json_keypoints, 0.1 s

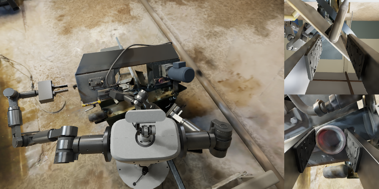R 454 219 795, 62 59 -52, 19 -76 -63, 37. L 451 558 867, 30 -93 -21, 95 31 -3, 32. Camera -172 23 1875, 48 -2 -88, -4 -100 0
{"right": {"points": [380.1, 148.3, 857.9, 448.6, 240.4, 812.9, 459.3, 197.5, 777.2]}, "left": {"points": [414.7, 669.3, 892.4, 475.6, 566.0, 866.1, 426.2, 549.7, 867.4]}}

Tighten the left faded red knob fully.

{"right": {"points": [380.6, 148.6, 858.3, 456.7, 230.6, 810.7, 451.1, 207.8, 778.8]}, "left": {"points": [414.6, 669.3, 892.3, 474.8, 565.8, 866.1, 427.0, 549.9, 867.4]}}
